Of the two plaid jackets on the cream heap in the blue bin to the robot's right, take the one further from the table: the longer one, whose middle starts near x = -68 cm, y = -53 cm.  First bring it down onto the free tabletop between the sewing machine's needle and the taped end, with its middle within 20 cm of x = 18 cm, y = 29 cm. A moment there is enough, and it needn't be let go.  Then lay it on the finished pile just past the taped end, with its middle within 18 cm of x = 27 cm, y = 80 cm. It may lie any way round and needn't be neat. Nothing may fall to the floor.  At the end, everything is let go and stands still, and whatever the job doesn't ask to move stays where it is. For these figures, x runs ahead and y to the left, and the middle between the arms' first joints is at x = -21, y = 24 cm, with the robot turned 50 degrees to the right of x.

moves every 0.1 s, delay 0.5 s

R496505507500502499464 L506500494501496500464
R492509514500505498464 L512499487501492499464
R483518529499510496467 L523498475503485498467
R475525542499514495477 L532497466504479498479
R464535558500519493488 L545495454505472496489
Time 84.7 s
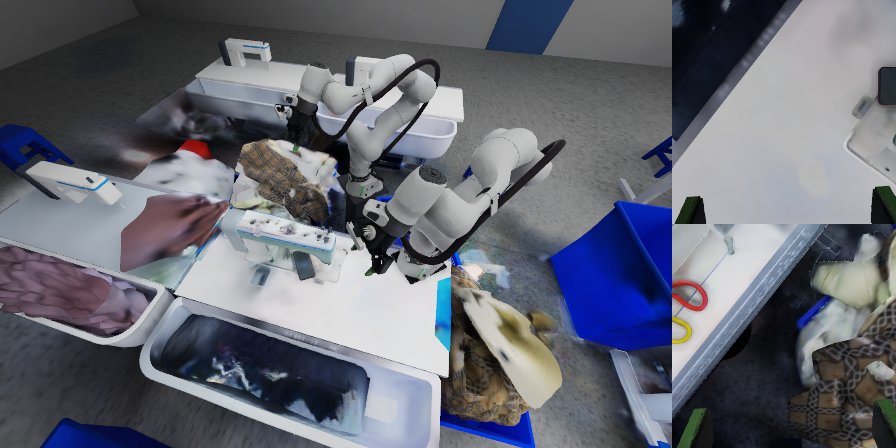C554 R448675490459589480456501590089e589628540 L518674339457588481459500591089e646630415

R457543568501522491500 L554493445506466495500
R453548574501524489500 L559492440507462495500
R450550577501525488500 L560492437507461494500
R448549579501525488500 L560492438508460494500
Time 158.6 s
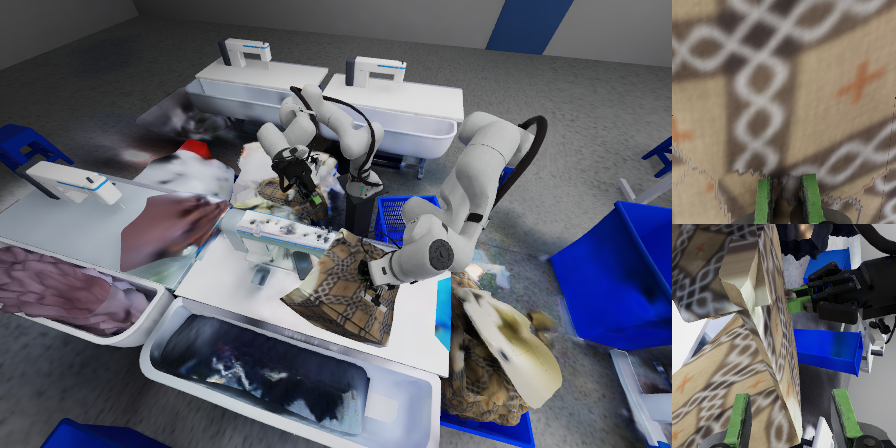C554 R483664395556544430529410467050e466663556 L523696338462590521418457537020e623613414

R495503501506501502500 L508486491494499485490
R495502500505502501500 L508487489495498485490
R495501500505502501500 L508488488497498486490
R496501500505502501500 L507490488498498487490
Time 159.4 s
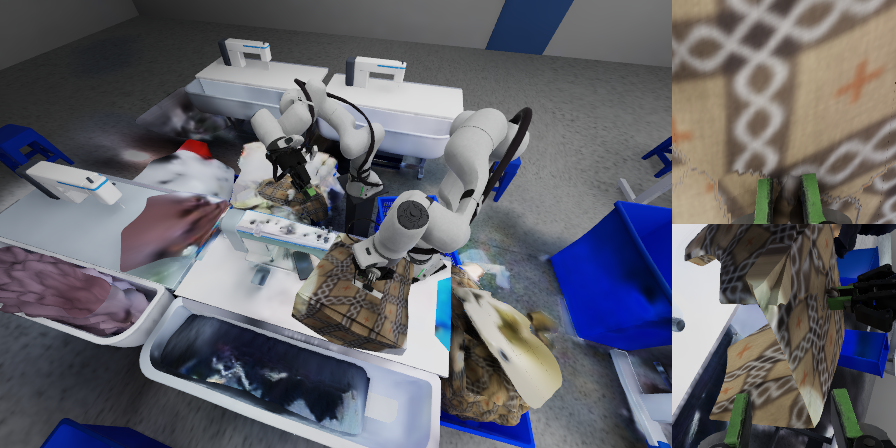C554 R479662400554550433532414461050e469658557 L524685334484599503409484539020e617612419

L507497491500499491490
L507497490500499490490
L506499493501500492490
L504500494502500494490
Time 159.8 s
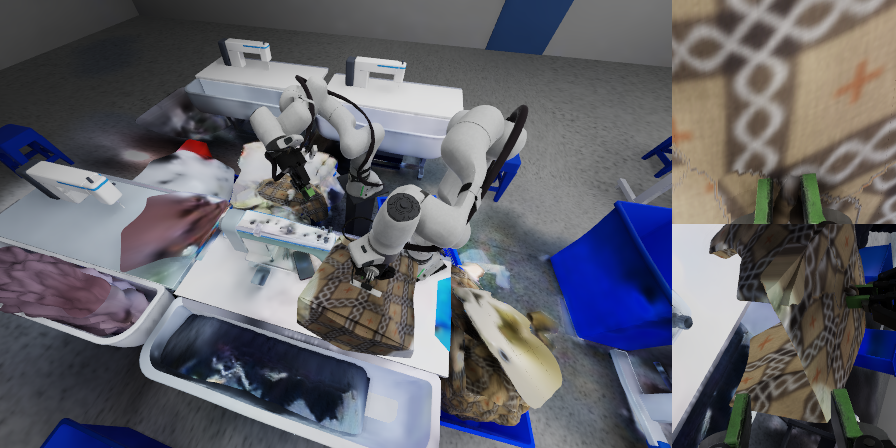C554 R478662399553554434533416457050e470655557 L525682332490600500408491537020e615611419

L504502496503500495490
L504503497503500495490
L504503497502500495490
L504503497502501496490
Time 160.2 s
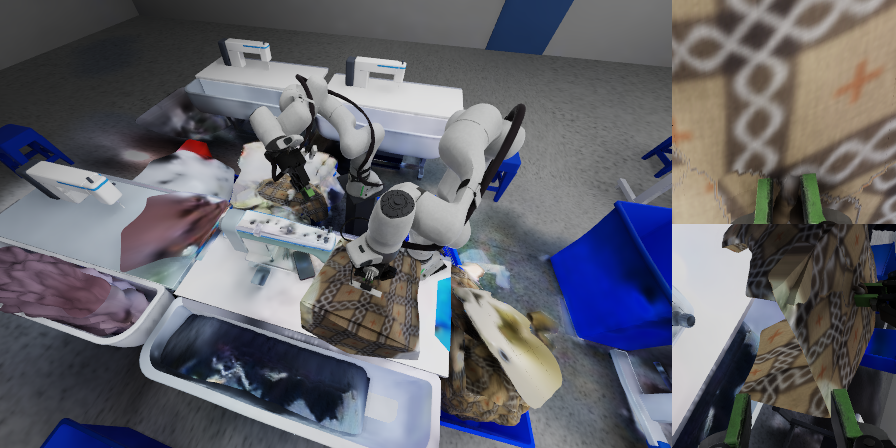C554 R478662399552554434533416457050e470654557 L526681330496600497407497536020e613610418

L503503497502501497490
L502502498
hold
hold
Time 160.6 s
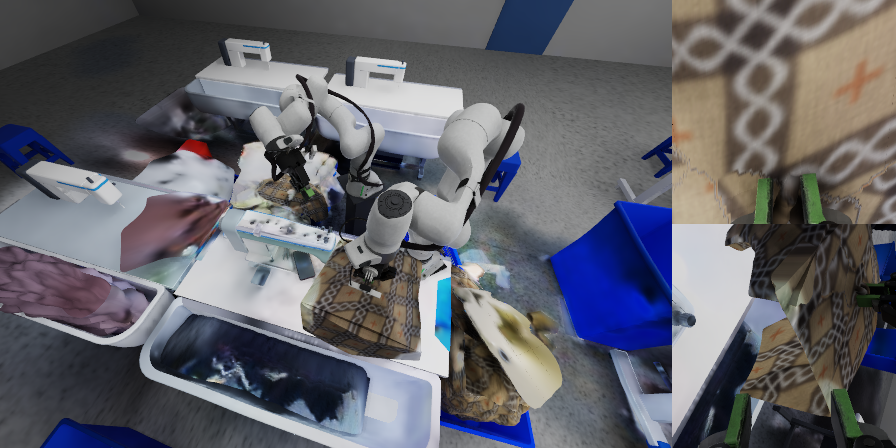C554 R478662399552554434533416457050e470654557 L526680330497600498407498536020e611610417

hold
hold
hold
hold
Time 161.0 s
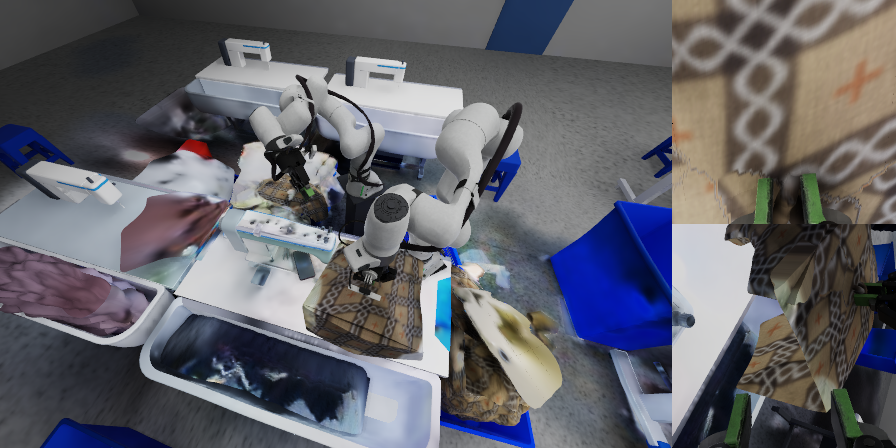C554 R478662400553553434533415458050e470655557 L527681329500600500406500535020e609609416

hold
hold
hold
hold
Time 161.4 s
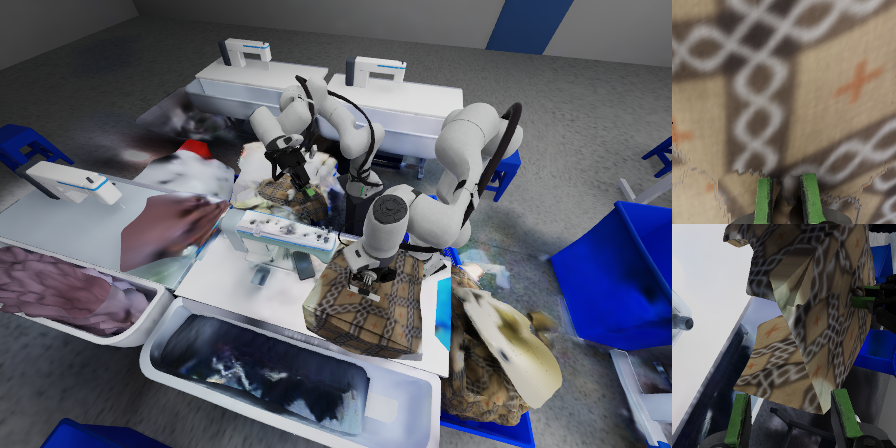C554 R479662400553553434532415458050e470655557 L527681329500600500407500536020e609609416

L501500500500497500490
L501500498500494500490
L501500495500489500490
L500500493500485500490
L498499491500479500490
L496499488500475500490
L495499487500472500490
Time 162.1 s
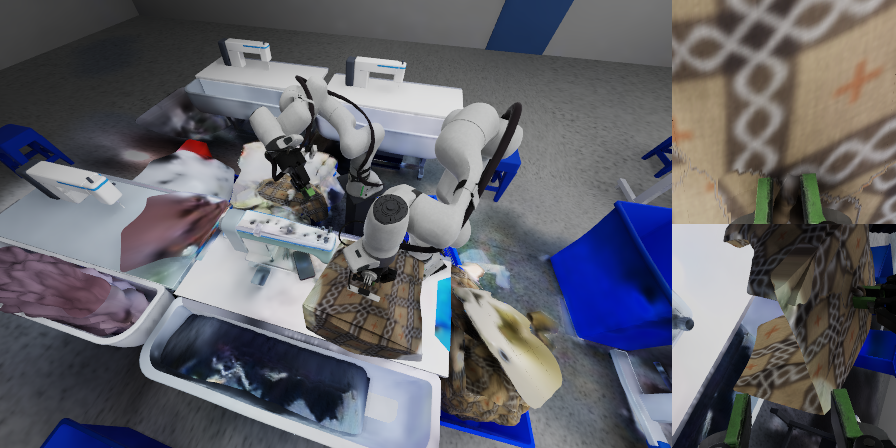C554 R479662400553553434532415458050e470655557 L528681328500600500406500535020e609609416

L493500486501471501490
L490501487501471501490
L488501488501470502490
L485501491502470502490
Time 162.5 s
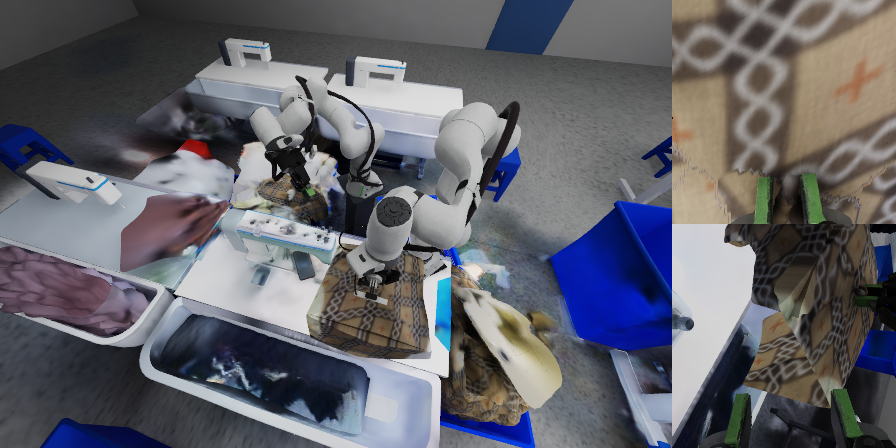C554 R479662400553553434532415458050e470655557 L529681326501600499402501521020e607609417

L484502493502470502490
L483502494501470503490
L483502495501470503490
L483502496501470503482
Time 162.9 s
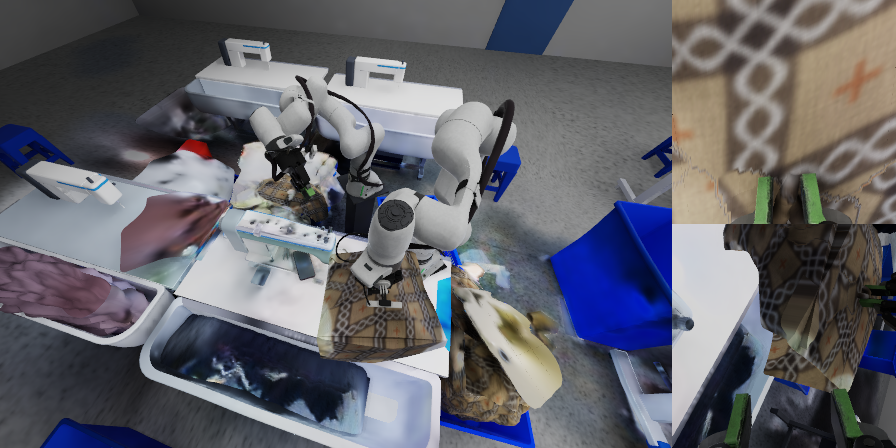C554 R479662400553553434532415458050e470655557 L530680322502600498400502495020e603608417

L482502496501470503492
L482504496502470502500
L481506497502470502500
L500500500500500500500
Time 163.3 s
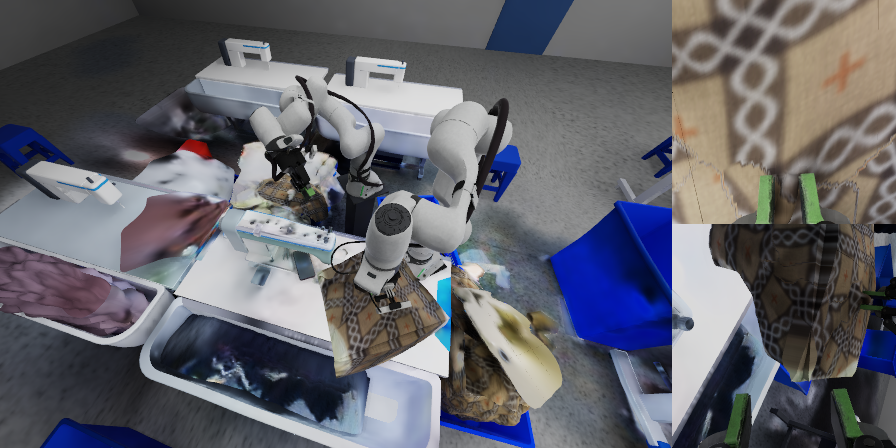C554 R479662400553553434532415458050e470655557 L528680320503600498405502468008e600607417

L500500500500500500500
hold
hold
L501502501
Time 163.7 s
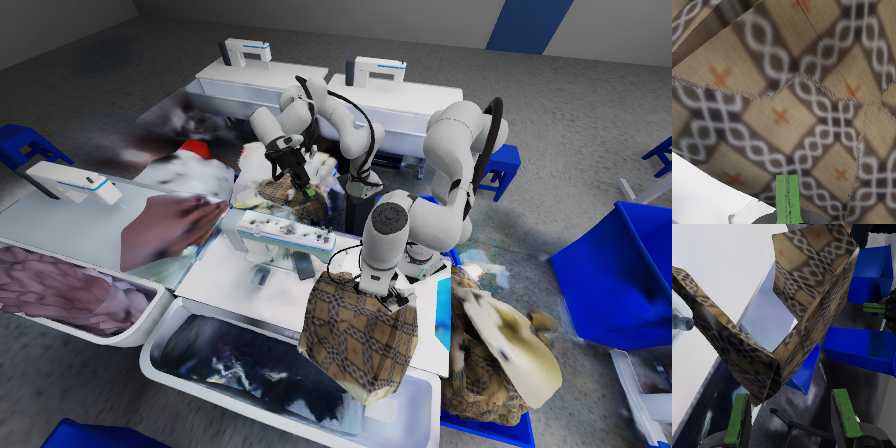C554 R479662400553553434533415458050e470655557 L526679319502600498418501443000e597607417

L501503501
L500503500
L500503500
L500503500
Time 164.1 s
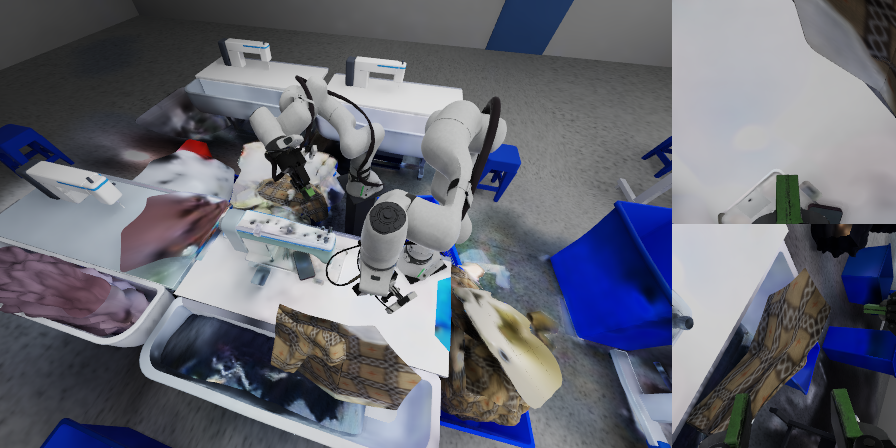C554 R479662400553553434533415458050e470655557 L526679319502600497417500445000e597607417

L500503501
L499503501
L499502501
L499502500
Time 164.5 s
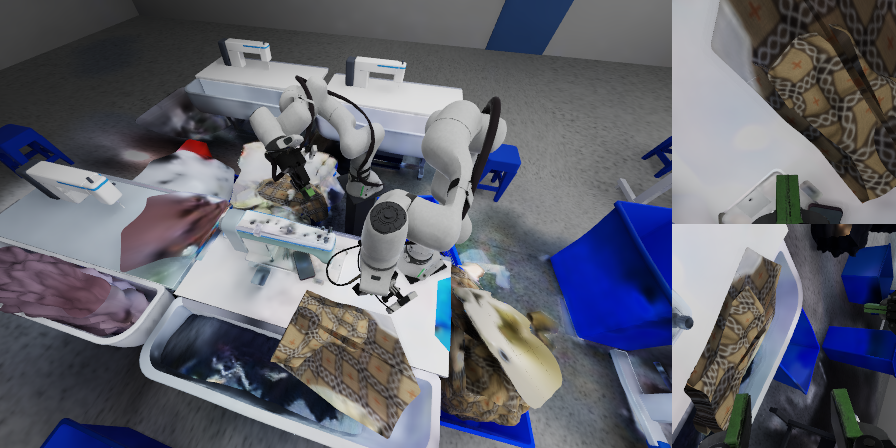C554 R479662400553553434533415458050e470655557 L526679319502600497417500444000e597607417

hold
hold
hold
hold
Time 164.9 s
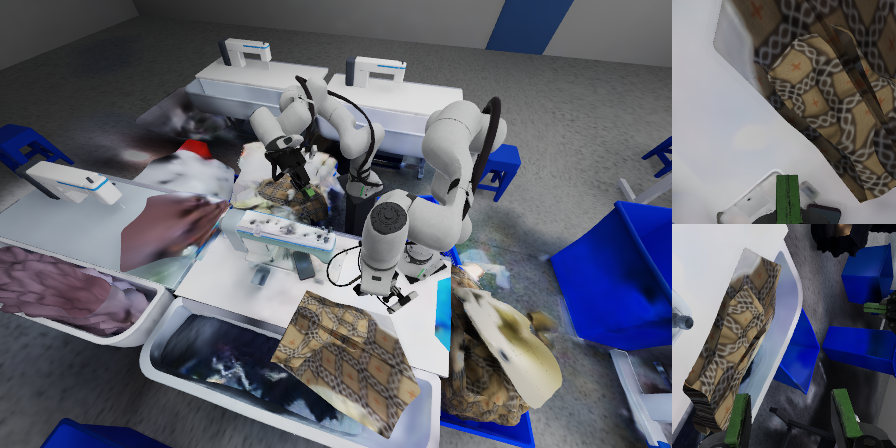C554 R479662400553553434533415458050e470655557 L526679319502600498418501443000e597607417

hold
hold
hold
L495505495502498499540
L490511491504496498540
